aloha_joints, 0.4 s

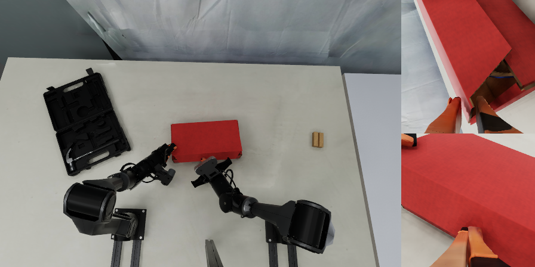R joints 69 99 -35 67 -34 -41, 230 11 87, 67 39 -63, 55 -83 7, 0. L joints -10 97 -15 36 -54 85, 277 135 101, 66 -58 -48, -30 39 -87, 14. Camera 60 22 971, 31 0 -95, 2 -100 0
[-0.172, 1.685, -0.263, 0.633, -0.949, 1.479, 0.14, 1.209, 1.736, -0.602, 1.173, -0.586, -0.707, 0.00]

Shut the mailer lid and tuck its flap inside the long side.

[-0.172, 1.676, -0.263, 0.633, -0.943, 1.477, 0.14, 1.207, 1.736, -0.609, 1.159, -0.585, -0.711, 0.00]
